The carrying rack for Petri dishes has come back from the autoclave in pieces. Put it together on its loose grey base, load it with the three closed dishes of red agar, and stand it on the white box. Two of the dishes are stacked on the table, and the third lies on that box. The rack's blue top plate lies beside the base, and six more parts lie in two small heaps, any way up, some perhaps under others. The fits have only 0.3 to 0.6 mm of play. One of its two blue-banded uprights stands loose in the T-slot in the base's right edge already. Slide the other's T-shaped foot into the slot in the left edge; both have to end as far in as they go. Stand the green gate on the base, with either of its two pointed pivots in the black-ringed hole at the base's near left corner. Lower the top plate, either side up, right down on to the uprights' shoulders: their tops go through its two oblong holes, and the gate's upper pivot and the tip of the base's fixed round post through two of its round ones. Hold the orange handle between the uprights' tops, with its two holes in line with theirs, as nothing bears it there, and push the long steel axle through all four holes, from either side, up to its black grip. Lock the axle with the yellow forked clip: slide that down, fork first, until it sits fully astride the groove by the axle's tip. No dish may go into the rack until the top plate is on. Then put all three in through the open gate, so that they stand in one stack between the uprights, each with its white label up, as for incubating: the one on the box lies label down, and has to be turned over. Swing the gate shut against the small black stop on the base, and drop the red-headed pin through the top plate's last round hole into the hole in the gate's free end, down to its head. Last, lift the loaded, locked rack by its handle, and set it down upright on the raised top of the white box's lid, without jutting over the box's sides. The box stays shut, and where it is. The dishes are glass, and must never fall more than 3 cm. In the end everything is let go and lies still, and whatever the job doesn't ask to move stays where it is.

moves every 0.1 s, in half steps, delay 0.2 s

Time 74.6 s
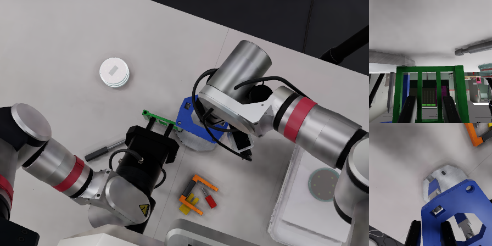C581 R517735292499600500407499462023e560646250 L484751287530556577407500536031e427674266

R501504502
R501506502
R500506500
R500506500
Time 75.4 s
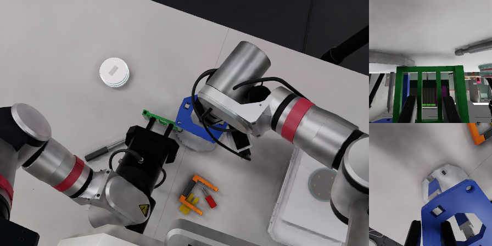C581 R517737292499600500407499462023e559647250 L484751287530556577407500536031e427674266

R500506500
R500506500
R502506499
R501504502
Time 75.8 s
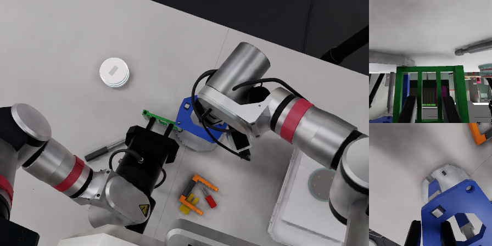C581 R517738292499600500407499463023e558648250 L484751287530556577407500536031e427674266

R501506502
R500506500
R502506499
R500506500
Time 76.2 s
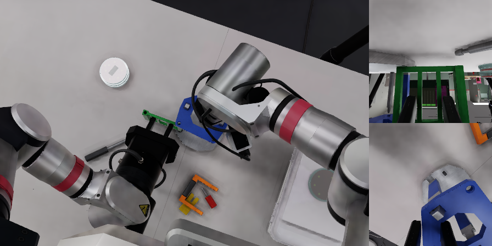C581 R517739292499600500407499462023e558648250 L484751287530556577407500536031e427674266

R500506500
R500504500
R503504501
R501506502
